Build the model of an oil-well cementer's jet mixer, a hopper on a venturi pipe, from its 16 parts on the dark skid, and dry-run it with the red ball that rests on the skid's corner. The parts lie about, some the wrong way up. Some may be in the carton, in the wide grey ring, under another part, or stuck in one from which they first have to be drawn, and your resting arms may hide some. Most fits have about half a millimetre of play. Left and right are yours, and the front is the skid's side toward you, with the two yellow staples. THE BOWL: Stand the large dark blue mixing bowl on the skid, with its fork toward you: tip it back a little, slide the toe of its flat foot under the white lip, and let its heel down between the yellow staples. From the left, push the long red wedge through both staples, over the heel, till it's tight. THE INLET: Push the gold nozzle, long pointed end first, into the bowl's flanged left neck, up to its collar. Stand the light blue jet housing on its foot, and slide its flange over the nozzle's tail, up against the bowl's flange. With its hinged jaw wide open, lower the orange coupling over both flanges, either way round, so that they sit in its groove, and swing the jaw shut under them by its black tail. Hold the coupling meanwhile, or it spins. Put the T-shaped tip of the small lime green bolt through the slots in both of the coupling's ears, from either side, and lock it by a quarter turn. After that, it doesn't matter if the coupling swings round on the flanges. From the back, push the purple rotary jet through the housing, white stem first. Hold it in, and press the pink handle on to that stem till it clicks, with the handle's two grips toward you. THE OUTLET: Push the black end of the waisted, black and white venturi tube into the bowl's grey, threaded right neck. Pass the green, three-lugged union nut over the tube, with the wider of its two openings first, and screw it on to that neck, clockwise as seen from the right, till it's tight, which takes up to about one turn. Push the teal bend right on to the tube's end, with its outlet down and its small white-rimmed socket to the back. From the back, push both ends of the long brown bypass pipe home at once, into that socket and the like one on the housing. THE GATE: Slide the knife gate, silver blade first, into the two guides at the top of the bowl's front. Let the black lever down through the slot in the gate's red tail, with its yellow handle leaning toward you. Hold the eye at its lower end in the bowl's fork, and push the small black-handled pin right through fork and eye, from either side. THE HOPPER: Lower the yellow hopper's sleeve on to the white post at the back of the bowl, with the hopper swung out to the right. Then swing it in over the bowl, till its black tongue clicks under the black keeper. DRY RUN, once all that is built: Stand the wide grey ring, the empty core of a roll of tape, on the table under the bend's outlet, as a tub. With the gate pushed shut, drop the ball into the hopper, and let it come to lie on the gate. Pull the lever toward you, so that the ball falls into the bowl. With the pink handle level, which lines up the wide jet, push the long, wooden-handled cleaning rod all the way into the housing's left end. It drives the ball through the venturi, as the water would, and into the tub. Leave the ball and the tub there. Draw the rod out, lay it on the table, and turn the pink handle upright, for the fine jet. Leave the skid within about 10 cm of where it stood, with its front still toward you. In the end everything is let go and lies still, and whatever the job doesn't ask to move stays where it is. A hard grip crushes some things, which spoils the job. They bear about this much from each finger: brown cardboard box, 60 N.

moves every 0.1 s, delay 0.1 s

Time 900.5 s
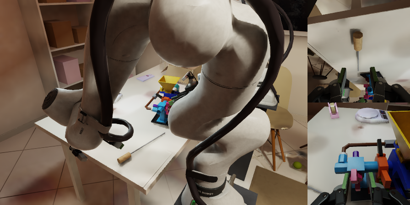C529 R520621481419549533537498593034e616514542 L462630407540582542426502568044e513498333

R490515498496498499500
R493513496496498500500
R495511495496498500500
R496510495496498500500
R496510495496498500500
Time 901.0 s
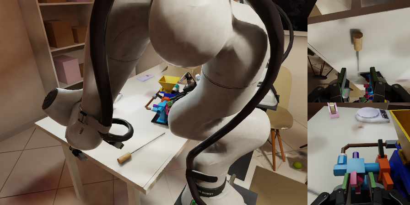C529 R518622482419549533537498593034e615515542 L462630407540582542426502568044e513498333

R496510495496498500500
R497509496497499499500
R498507498
R499503498
R500500497
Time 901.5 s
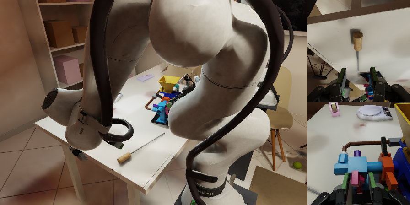C529 R517625481419550530536501593034e613516543 L462630407540582542426502568044e513498333

R501499498
R501498499
hold
hold
R501499502
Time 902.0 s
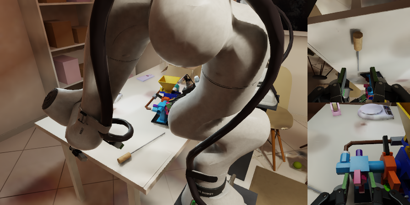C529 R517625480419551530535502594034e612517543 L462630407540582542426502568044e513498333

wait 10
R501499501500500500466
R501499501500500500466
R501499501500500500468
R500499501500500500477
R500499501500500500486
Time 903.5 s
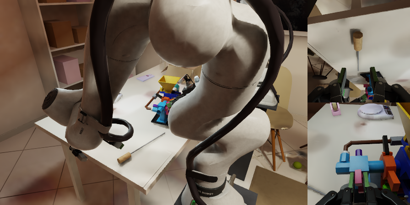C529 R517625480419551530535501594014e612517543 L462630407540582542426502568044e513498333

R500499501500500500488
R500499501500500500488
R500499501500500500488
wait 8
R500499501500500500528
R500499501500500500528
R500499501500500500528
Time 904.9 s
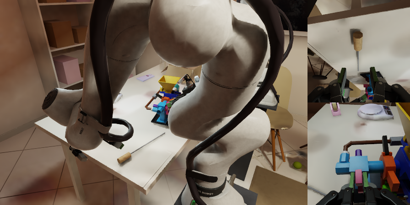C529 R517625481419551530535501594017e613516543 L462630407540582542426502568044e513498333

R501501499500500500519
R502502497500500500511
R502503496
R501502496
R500502496
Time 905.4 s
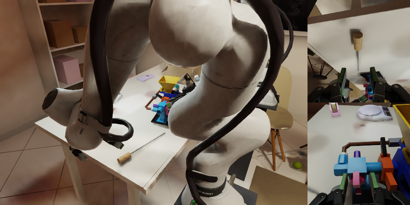C529 R517624481419550530535501594040e613516544 L462630407540582542426502568044e513498333

R500502497
R500502497
R499502498
R499502499
R498502500
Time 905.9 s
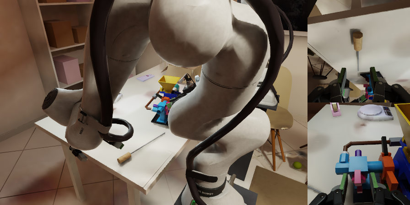C529 R518624481419550530535501594040e613516543 L462630407540582542426502568044e513498333

R506497497
R514492494
R528481489500504500540
R540469485500508501540
R547458484501515502540
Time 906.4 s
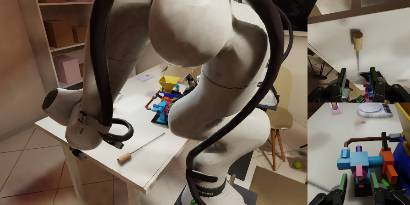C529 R522624478421552531537502593047e614515542 L462630407540582542426502568044e513498333

R550451484502520503535
R549450484502524503527
R545451483501525502519
R528466488500518501510
R512481495499511501500
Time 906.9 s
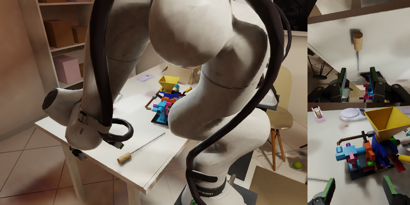C529 R541608470430550551559501581085e621512534 L462630407540582542426502568044e513498333

R500493502499506501500
R496500506500504500500
R496501506500503500500
R496501505500503500500
R496501503
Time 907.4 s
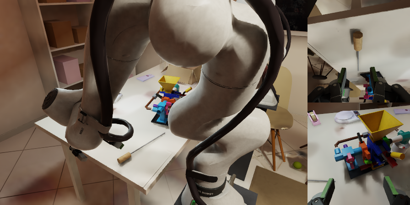C529 R543604469433550555564501577086e622512531 L462630407540582542426502568044e513498333

R498501502
R499500500
hold
hold
hold
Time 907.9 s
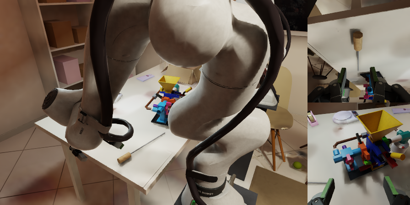C529 R542605470434550556565501576086e621513531 L462630407540582542426502568044e513498333

hold
hold
hold
hold
hold
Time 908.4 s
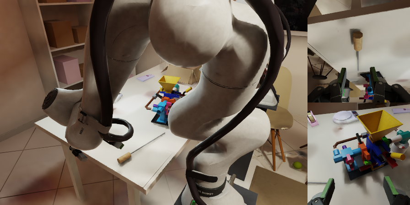C529 R542605470434550556565501576086e621513531 L462630407540582542426502568044e513498333

hold
hold
hold
hold
hold
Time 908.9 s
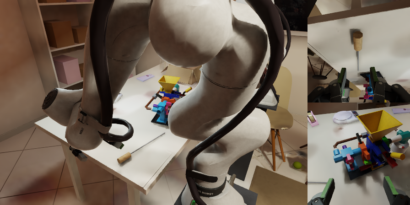C529 R542605470434550556565501576086e621513531 L462630407540582542426502568044e513498333

done
